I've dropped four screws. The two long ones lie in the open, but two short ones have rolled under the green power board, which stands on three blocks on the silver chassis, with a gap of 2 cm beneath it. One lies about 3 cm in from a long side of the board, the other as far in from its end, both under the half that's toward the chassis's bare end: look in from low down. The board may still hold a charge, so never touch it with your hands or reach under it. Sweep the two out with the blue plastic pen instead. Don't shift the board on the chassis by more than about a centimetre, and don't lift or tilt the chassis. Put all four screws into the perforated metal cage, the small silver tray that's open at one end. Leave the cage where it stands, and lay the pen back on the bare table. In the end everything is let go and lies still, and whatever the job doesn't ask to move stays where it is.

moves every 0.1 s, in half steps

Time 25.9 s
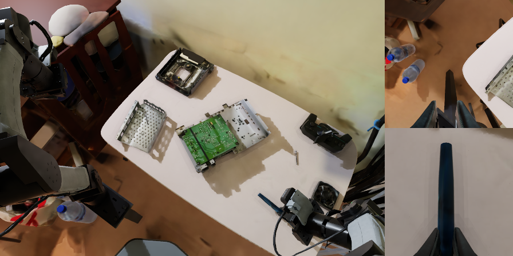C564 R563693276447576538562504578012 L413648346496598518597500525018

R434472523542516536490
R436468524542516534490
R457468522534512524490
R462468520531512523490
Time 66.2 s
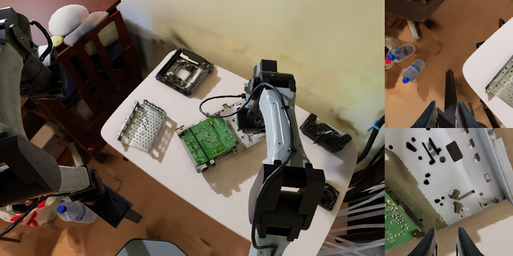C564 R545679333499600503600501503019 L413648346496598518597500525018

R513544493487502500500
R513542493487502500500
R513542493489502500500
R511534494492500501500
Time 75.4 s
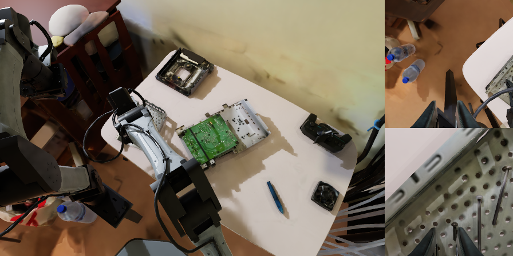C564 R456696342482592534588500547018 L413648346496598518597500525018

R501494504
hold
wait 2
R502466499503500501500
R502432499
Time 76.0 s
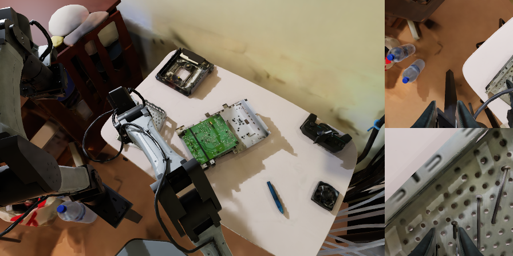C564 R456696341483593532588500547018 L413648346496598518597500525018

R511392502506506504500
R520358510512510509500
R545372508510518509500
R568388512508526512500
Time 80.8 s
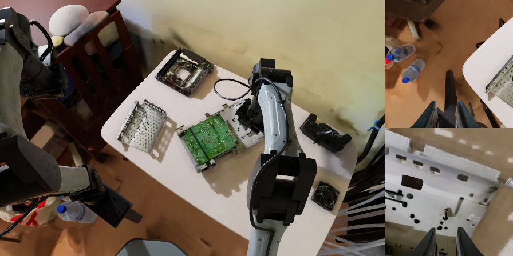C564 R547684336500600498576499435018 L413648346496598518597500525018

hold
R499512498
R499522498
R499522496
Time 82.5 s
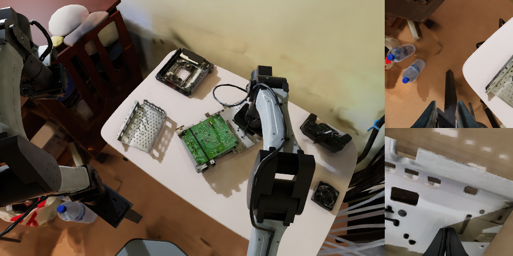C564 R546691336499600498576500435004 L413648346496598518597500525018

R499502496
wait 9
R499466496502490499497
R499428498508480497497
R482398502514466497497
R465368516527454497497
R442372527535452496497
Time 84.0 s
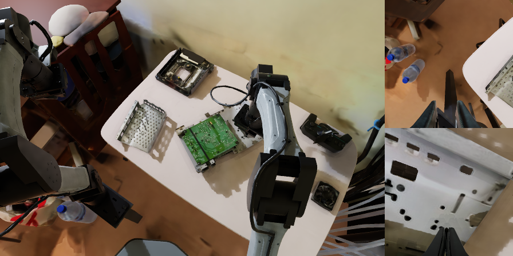C564 R545685334499600497583499444004 L413648346496598518597500525018

R416394527537450498497
R410426517529456498497
R412456503520460497497
R413468501518464498497
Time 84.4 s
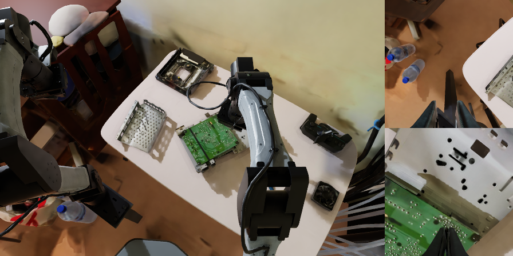C564 R531679336499600509593505462004 L413648346496598518597500525018

R414466503518464498497
R410458504520464497497
R411454506523464498497
R413456505523464498497
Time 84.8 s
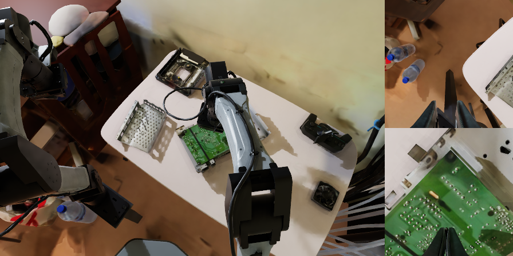C564 R518679336497599514597506476004 L413648346496598518597500525018

R412456503523464498497
R412458503523464498497
R414458503523466498497
R414456503522466497497
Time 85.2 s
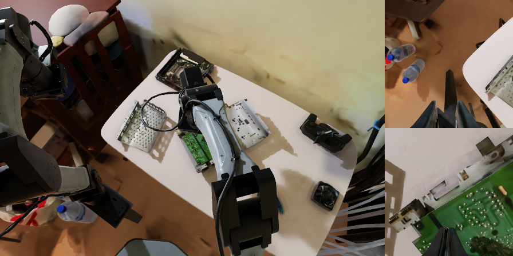C564 R502680336493598520600508495004 L413648346496598518597500525018

R413456505522466497497
R415456506522466497497
R416458508524466496497
R415460511525464498497
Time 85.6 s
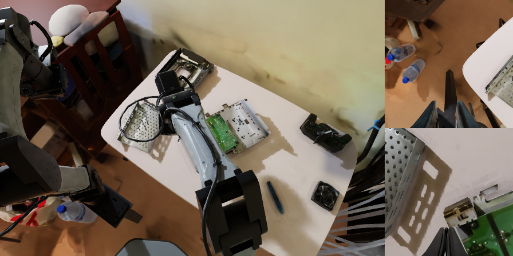C564 R490679336490596525599508510004 L413648346496598518597500525018

R415464511524466496497
R414468509522466497497
R409470513522466497497
R410474517522466497497
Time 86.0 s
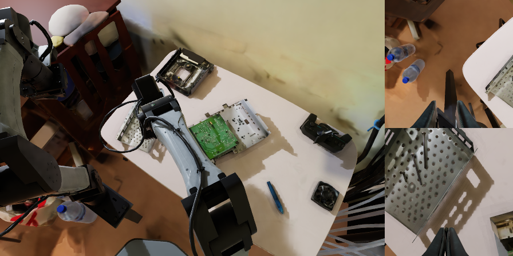C564 R475678335485594531596506528004 L413648346496598518597500525018

R413492518520466495497
R417506516518468496497
R431508516516474497497
R451520513513480495497
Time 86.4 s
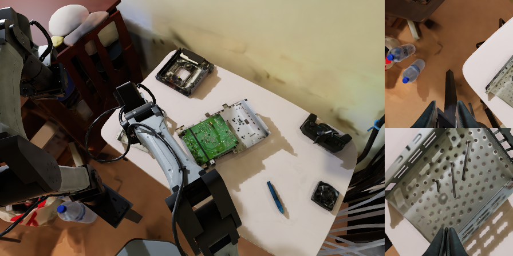C564 R464683335482593532591504540004 L413648346496598518597500525018

R467524516511486496497
R479528512507490495497
R487528505504492494497
R490528501502492493497
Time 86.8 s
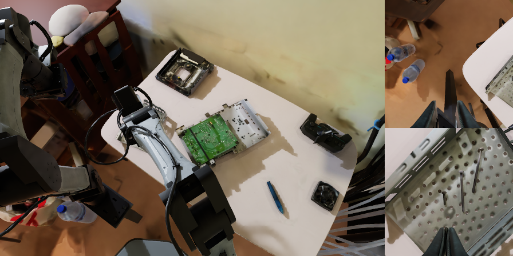C564 R461688337481592534590503544004 L413648346496598518597500525018

R491524499502494495497
R492522501502494495497
R491520499502494495497
R491518499502494495497
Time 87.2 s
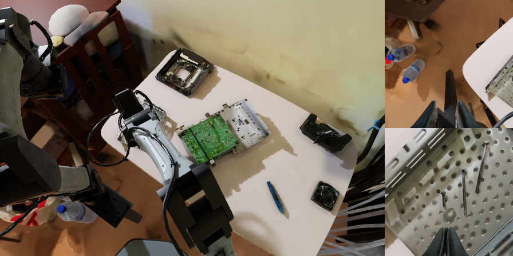C564 R461692337481592533590503544004 L413648346496598518597500525018

R492518501502494495497
R492516501502494495497
R492518501502494495497
R493512498503494497497
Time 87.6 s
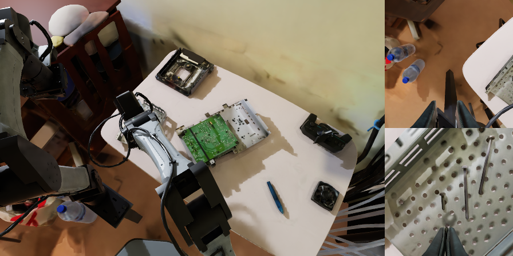C564 R461695337481593533590503544004 L413648346496598518597500525018

R493506498503494497497
R493500498503494497497
R490496501505494496516
R490494501505494496516
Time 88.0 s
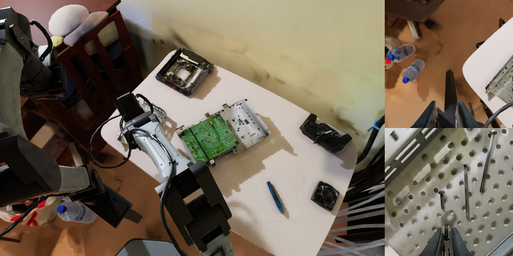C564 R461696337482593533590502544013 L413648346496598518597500525018

R490494501505494496511
R492494503503494497500
R495496504
R498494505
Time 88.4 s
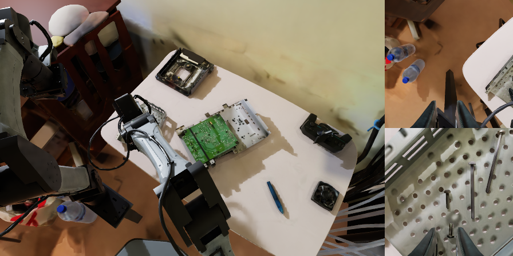C564 R460697336482593533589501546018 L413648346496598518597500525018

R498492505
R496490506
R496490506
R498492505
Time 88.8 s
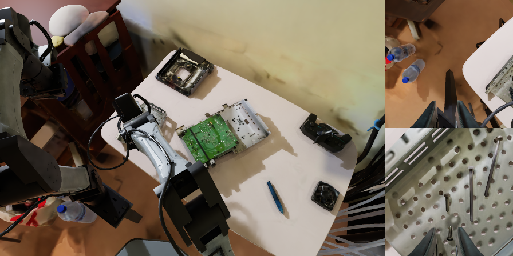C564 R460696337482592534588500547018 L413648346496598518597500525018

hold
hold
hold
R502472495500502500521
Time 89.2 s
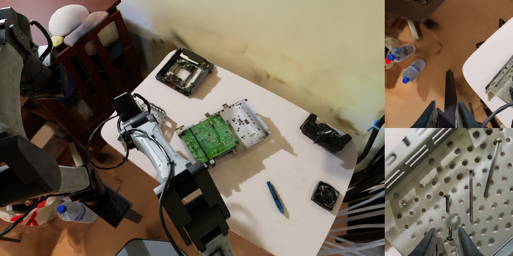C564 R460696337482593533588500547024 L413648346496598518597500525018

R505444490500502500521
R505404490503500503510
R504368492506502506500
R501346496512502509500
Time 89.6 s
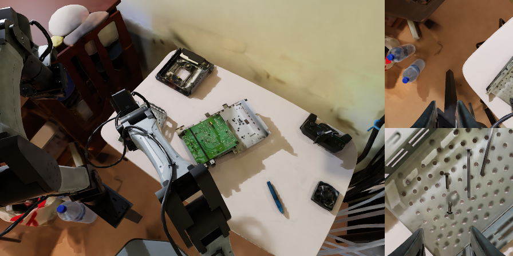C564 R462689333486595527588499547039 L413648346496598518597500525018

R495340504517502511500
R495380504515502512500
R497424503512502509500
R499456498506502506500
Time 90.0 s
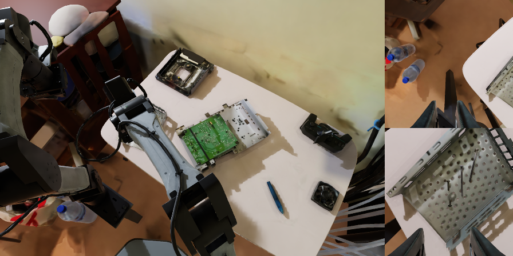C564 R461676334484594531588500547039 L413648346496598518597500525018

R501464497506502504500
R500464500506502504500
R500464500506502504500
R500464500506502504500
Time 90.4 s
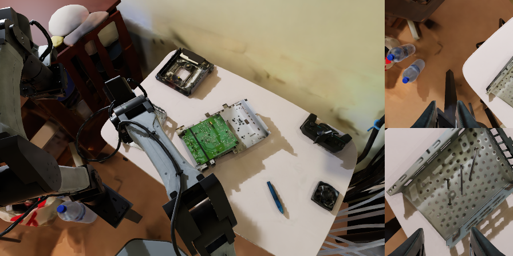C564 R462675334484594531588500547039 L413648346496598518597500525018

R498466501506502504500
R498478501
R498492501
hold
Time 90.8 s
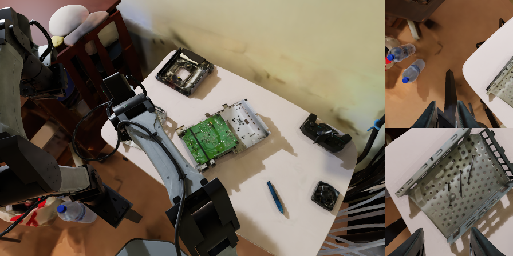C564 R461671334482592534588500547039 L413648346496598518597500525018

R502506499
R500506500
R500506500
R500506500
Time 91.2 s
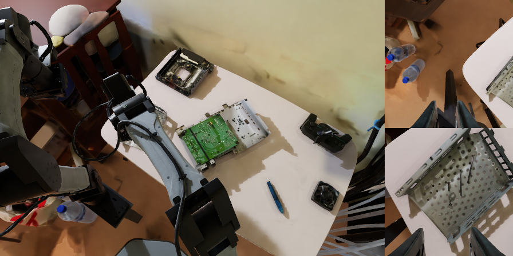C564 R461671334482592534589500546039 L413648346496598518597500525018

R500506500
R500506500
R500506500
R500506500
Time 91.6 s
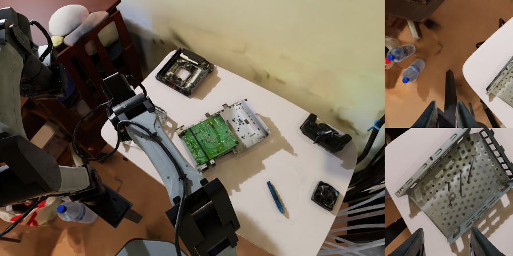C564 R461671334482592534589500546039 L413648346496598518597500525018

R500506500
R500506500
R500506500
R500504500
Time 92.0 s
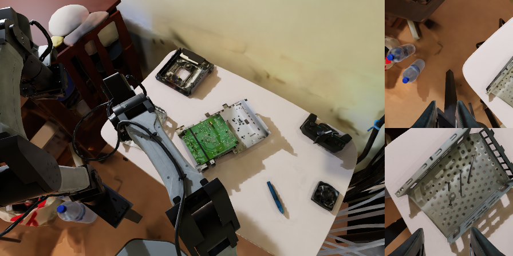C564 R461671334482592534589500546039 L413648346496598518597500525018

R500504500
R500504500
R500504500
R500504500
R500504500
R500504500
R500504500
R500504500
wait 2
R500504500
done
